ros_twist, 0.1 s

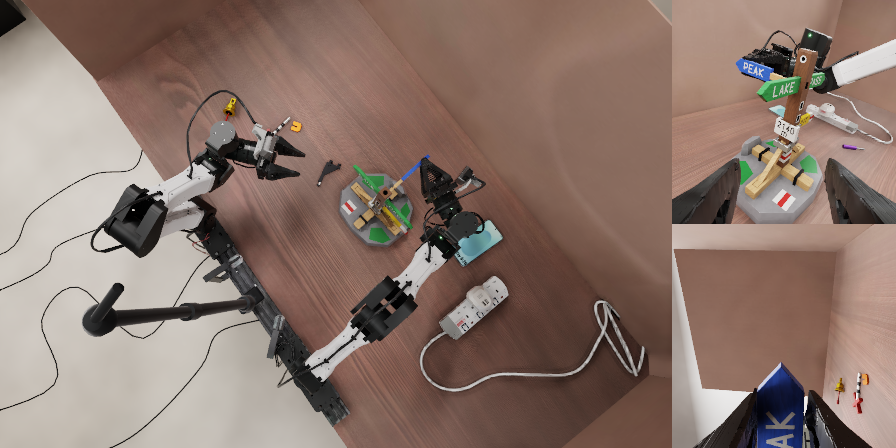R 548 5 212, 13 99 3, -1 3 -100, 25. L 293 183 227, 65 -76 -2, -74 -65 17, 49. Camera 181 -132 1406, 8 12 -99, 81 -58 0

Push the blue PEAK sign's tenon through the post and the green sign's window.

right_twist: {linear: {x: -0.013, y: -0.001, z: 0.003}, angular: {x: 0.00, y: 0.00, z: 0.00}}
right_gripper: {position: 0.014}
left_twist: {linear: {x: 0.000, y: 0.000, z: 0.000}, angular: {x: 0.00, y: 0.00, z: 0.00}}
left_gripper: {position: 0.050}
